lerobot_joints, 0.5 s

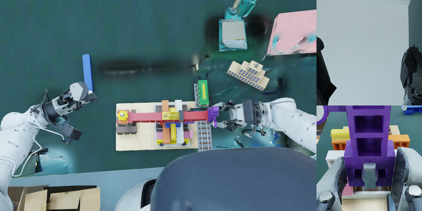R joints -36 -39 -2 -65 -72 -42 -67, 362 -142 155, 6 100 2, 100 -6 -1, 43. L joints 42 -42 -13 -49 86 40 78, 451 249 214, 34 -93 12, -2 -13 -99, 66. Camera 170 52 1050, 26 -2 -97, -7 -100 0
{"right_j1.pos": -36.0, "right_j2.pos": -38.6, "right_j3.pos": -1.6, "right_j4.pos": -65.1, "right_j5.pos": -72.1, "right_j6.pos": -42.2, "right_j7.pos": -66.6, "right_grip.pos": 36, "left_j1.pos": 41.5, "left_j2.pos": -41.7, "left_j3.pos": -12.8, "left_j4.pos": -49.0, "left_j5.pos": 86.2, "left_j6.pos": 40.4, "left_j7.pos": 77.8, "left_grip.pos": 55}

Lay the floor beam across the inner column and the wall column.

{"right_j1.pos": -36.0, "right_j2.pos": -38.6, "right_j3.pos": -1.6, "right_j4.pos": -65.1, "right_j5.pos": -72.1, "right_j6.pos": -42.2, "right_j7.pos": -66.6, "right_grip.pos": 0, "left_j1.pos": 44.2, "left_j2.pos": -40.0, "left_j3.pos": -12.9, "left_j4.pos": -52.3, "left_j5.pos": 83.7, "left_j6.pos": 38.8, "left_j7.pos": 73.4, "left_grip.pos": 55}
